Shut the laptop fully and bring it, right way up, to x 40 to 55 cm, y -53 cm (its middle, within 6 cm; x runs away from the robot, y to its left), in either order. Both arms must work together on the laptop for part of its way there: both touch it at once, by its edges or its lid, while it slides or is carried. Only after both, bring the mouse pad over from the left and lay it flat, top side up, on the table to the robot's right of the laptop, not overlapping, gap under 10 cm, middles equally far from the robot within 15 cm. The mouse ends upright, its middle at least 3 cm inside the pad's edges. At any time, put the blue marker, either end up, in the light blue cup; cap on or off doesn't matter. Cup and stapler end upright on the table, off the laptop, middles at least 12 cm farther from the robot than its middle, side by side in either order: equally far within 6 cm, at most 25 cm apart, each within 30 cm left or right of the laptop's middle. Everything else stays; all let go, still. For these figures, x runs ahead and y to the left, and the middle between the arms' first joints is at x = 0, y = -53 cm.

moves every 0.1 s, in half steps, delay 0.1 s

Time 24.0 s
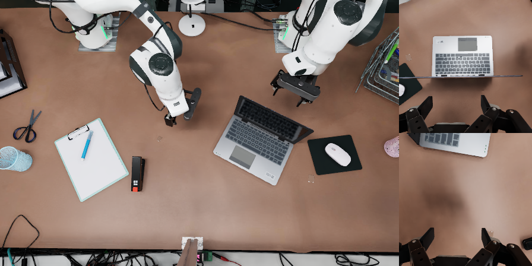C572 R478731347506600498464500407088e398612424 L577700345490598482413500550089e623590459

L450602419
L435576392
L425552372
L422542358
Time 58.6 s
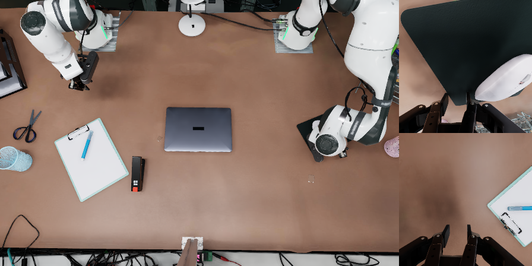C572 R382724379500600500480500402037e363590475 L659758325560576525474489596037e620625396

L467508598505480507500
L472502588507484506500
L473496585507484506500e502464527
L470494591507482506500
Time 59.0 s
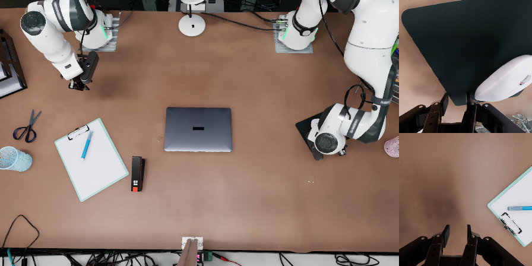C572 R382724379500600500480500402037e363590475 L658758328559576526471490595037e620624397

L471490592507482506500e501458532
L469490598507482506500
L472494584505486507500
L475494563504490505500
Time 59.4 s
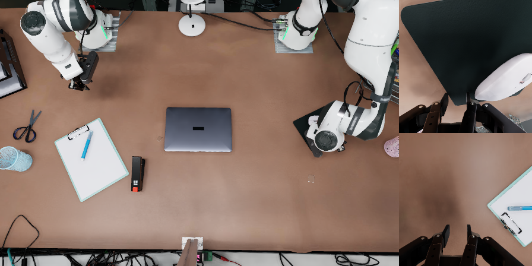C572 R382724379500600500480500402037e363590475 L657758334557576530467488594037e620622398

L478498549504492505500
L481500539502492506500
L482498537502494506500
L500500500500500500500
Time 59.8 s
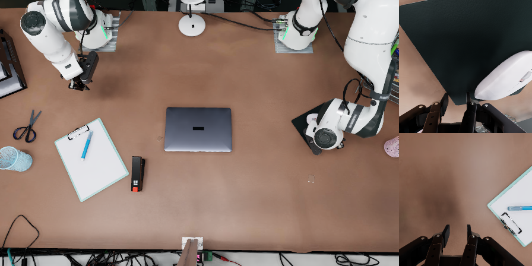C572 R382724379500600500480500402037e363590475 L656758336557576531466488593037e619621399

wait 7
L500502500501496502500
L500504500502492506500
L498506507502492506500
L498510516502492506500
L495510526502494506500
L493510533502494506500
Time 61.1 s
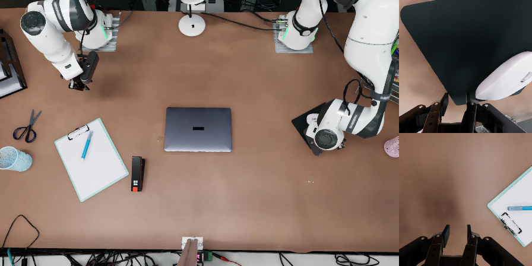C572 R382724379500600500480500402037e363590475 L656758336557576531465488593037e620621399

L493510537502492506500
L490508542502490506500
L490508547502490506500
L488506554504488505500
L486502559504488505500
L484500564504486505500
L480498570504486505500
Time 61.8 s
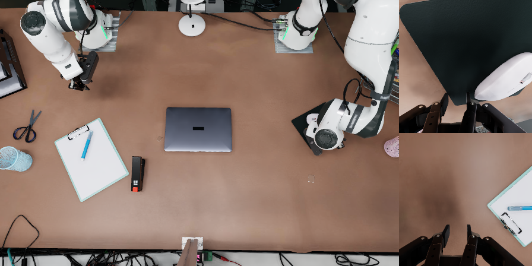C572 R382724379500600500480500402037e363590475 L656758337556576532464489592037e620621399

L476500571504484505500
L471500575504484505500
L467504575504484505500
L461498577504484505500
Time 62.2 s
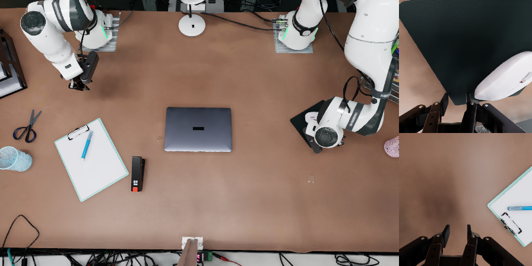C572 R382724379500600500480500402037e363590475 L655758340555576534460489591037e620620400

L457502578504482505500
L454504582505482507500
L452500582505482507500
L450502583505482507500
